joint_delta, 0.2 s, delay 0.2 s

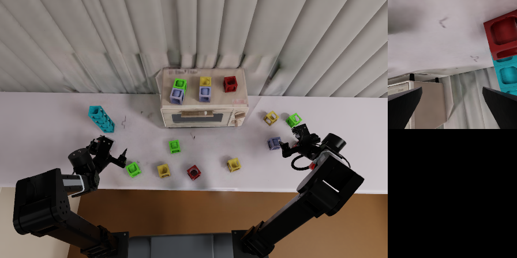R joints -44 122 70 -14 -42 -53, 392 -468 77, 66 26 -71, -33 94 3, 83. L joints 16 103 27 38 32 34, 371 275 87, 78 -29 -56, 43 90 13, 84. Camera 56 -47 960, 41 -1 -91, -1 -100 0

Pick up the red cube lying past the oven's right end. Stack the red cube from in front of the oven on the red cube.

R444591639342403316501 L441455531326555662501
